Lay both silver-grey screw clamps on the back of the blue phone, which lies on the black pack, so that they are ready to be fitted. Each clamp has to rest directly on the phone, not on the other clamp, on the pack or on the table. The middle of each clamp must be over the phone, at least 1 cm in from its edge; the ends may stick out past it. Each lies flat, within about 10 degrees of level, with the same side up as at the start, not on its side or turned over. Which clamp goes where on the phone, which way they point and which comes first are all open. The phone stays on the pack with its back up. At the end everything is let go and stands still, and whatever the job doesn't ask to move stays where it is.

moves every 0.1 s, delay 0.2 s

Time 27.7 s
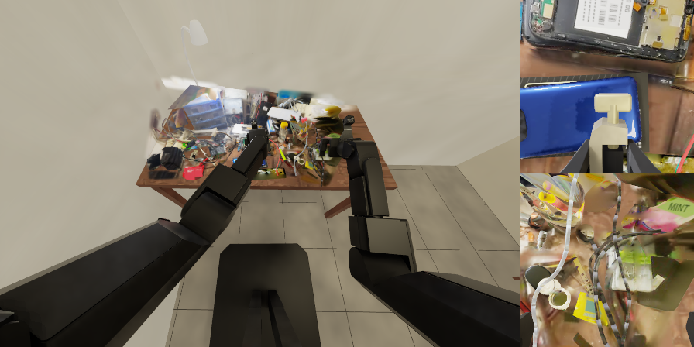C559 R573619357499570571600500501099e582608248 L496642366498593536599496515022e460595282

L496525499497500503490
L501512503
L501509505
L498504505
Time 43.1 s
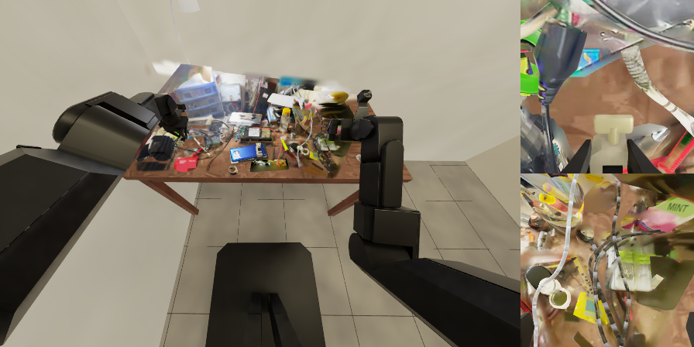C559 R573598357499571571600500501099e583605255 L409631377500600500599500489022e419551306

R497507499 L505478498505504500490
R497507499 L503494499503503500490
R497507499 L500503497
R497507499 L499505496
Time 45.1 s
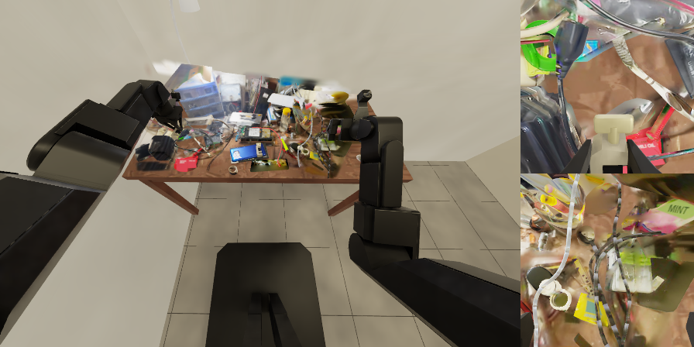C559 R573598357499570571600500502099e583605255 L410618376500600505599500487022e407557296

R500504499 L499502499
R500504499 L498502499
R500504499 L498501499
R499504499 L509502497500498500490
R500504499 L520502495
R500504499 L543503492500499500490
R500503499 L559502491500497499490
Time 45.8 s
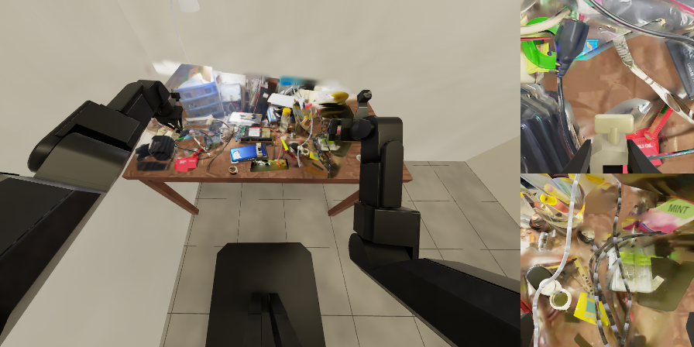C559 R573598357499570571600500502099e583605255 L411618376500600505599500490022e407559295

R500503499 L578501492502499499490
R499503500 L590502492502499499490e526519506
R500503500 L591502490502499498490e528511511
R500503500 L585503487501500501490
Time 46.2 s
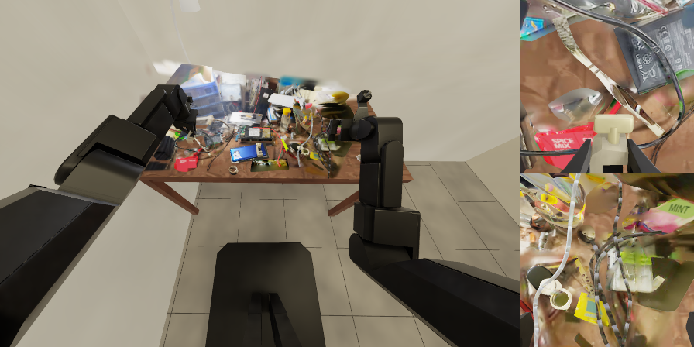C559 R573598357499570571600500502099e583605255 L426619372499600503600501499022e410566293

R500503500 L585504486501498500490
R499503500 L587506485500499500490
R500503499 L579513485500500500490e543502517
R500502499 L568517489500499501490
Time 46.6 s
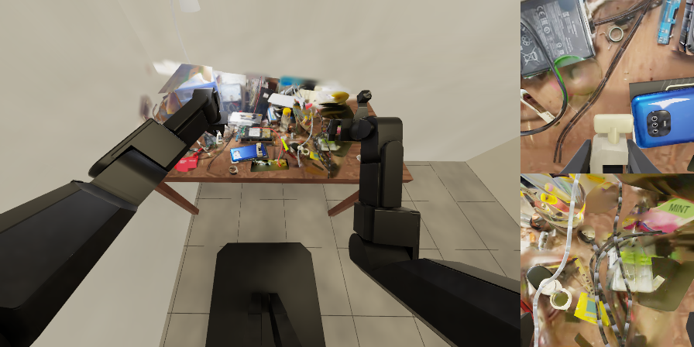C559 R573598357499570571600500502099e583605255 L460620368500600505599499510022e423570298

R500502499 L539524496
R499502500 L519534500
L500536497
L495534492496498501490e505503500
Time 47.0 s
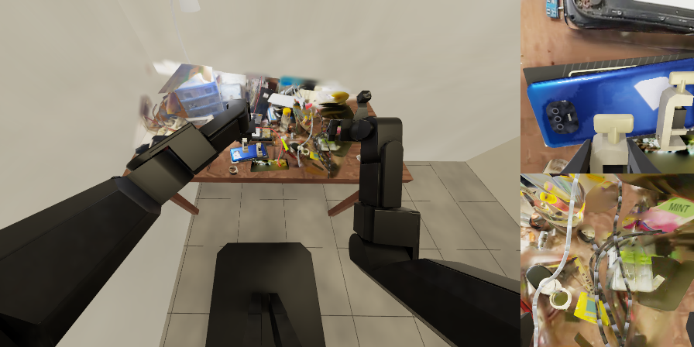C559 R573599357499570571600500502099e583605255 L482625365501600507599498511022e437572302

L501522496e504498503
L498514501500501504490
L497506504
L500503502
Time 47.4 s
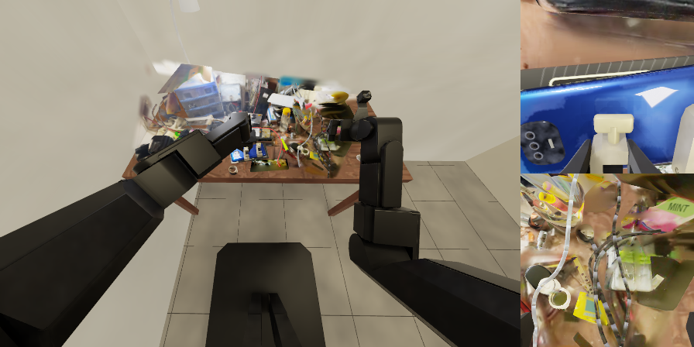C559 R573599357499570571600500502099e583605255 L483637363502600504599497512022e439574301

L500503501500500502529
L501503501500500502529
L501503500500501501525
L503501500500501501507
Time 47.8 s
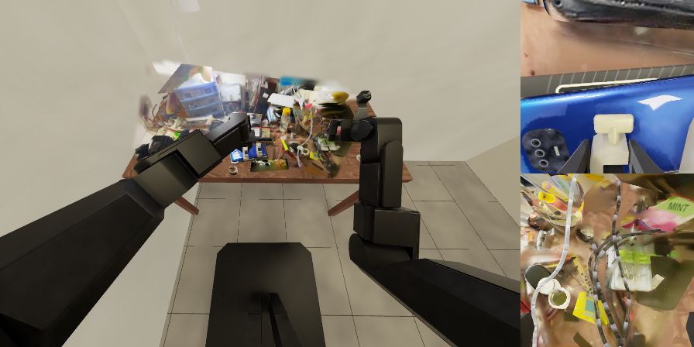C559 R573599357499571571600500501099e583605255 L482638363501600504599498512034e439574301

L503501501
L503501501
L503501500
L503491500
L503481500
L504460503
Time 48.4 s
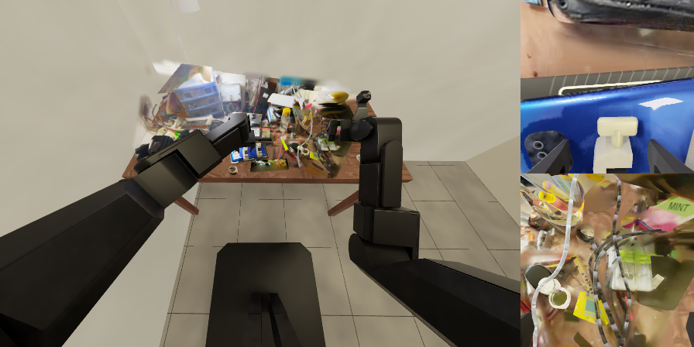C559 R573599357499571571600500501099e583605255 L481638363501600504599499513050e439573301

L502443506503502501500
L500438505505502501500e478462517
L501443498504503500500e478460516
L499458497504505503500
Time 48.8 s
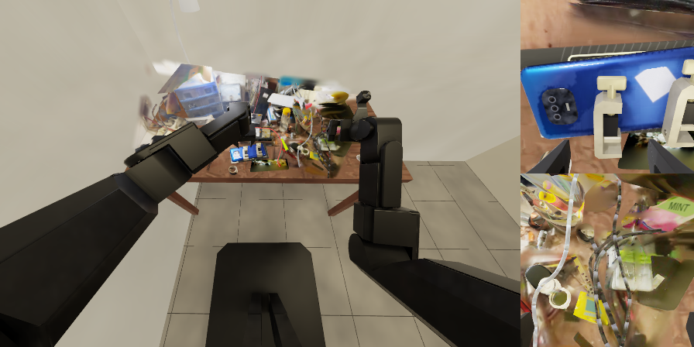C559 R573599357499571571600500501099e583605255 L482625361501600501599498515050e436569303

L501471498503503501500
L502487498
L500493501
L498497502
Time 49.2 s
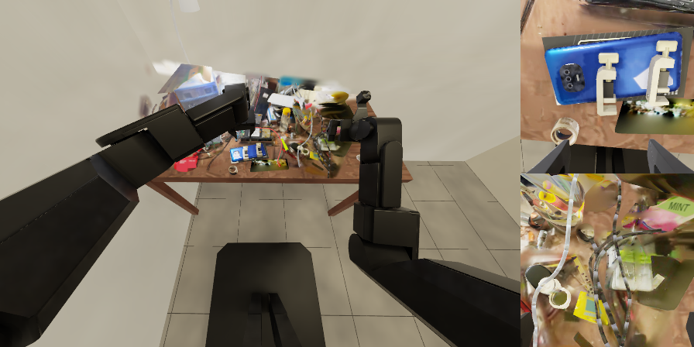C559 R573599357499571571600500501099e583605255 L483611360501600503599498513050e430559307

L498497502
L498497502
L498497502
L498497502
L498497502
L499497502
L500498502
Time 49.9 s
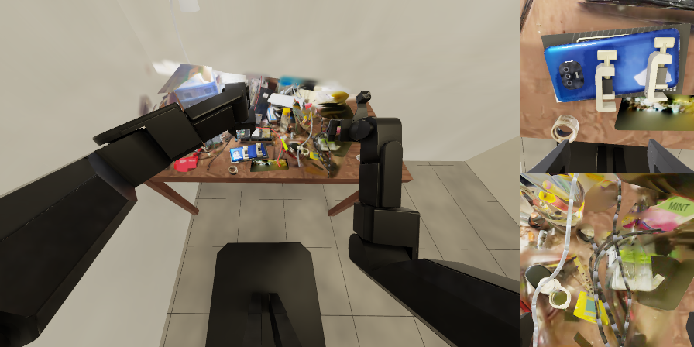C559 R573599357499571571600500501099e583605255 L483611359501600503599499512050e430558307

hold
hold
hold
hold
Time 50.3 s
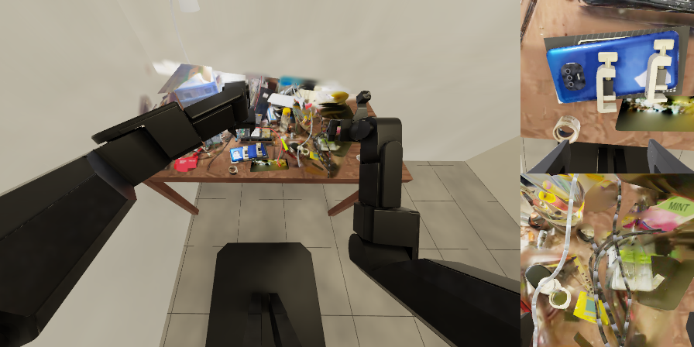C559 R573599357499571571600500501099e583605255 L483610360501600504599499512050e429557308

hold
hold
hold
hold
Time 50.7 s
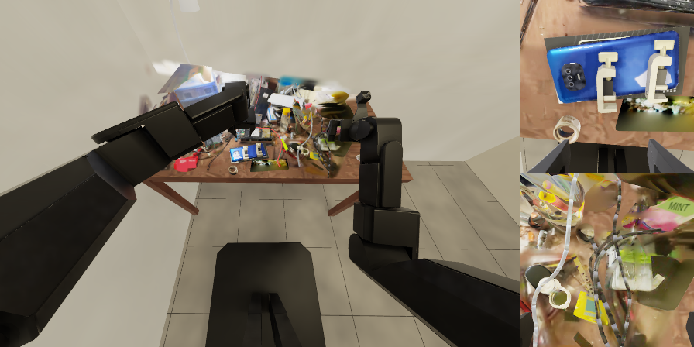C559 R573599357499571571600500501099e583605255 L483610360501600504599499512050e430557308

hold
hold
hold
hold
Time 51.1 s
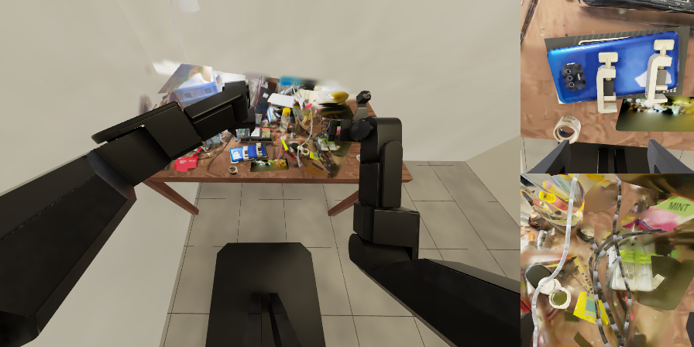C559 R573599357499571571600500501099e583605255 L483610360501600504599499512050e430557308

hold
hold
hold
hold
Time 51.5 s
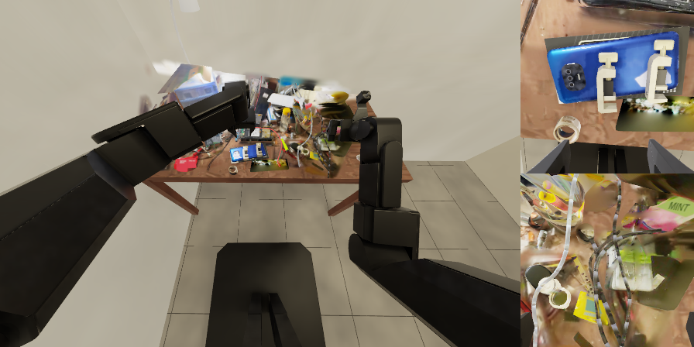C559 R573599357499571571600500501099e583605255 L483610360501600504599499512050e430557308

done
